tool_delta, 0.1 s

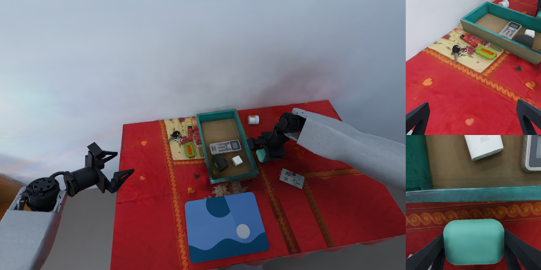R 236 722 372, -23 97 -5, -18 1 98, 56. L -263 587 275, 60 50 63, 73 -1 -68, 89. Base. Head -8 56. Camera 775, -1 84 54, 100 1 0

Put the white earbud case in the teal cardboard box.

R504506469498500500487 L500500500 B500500500
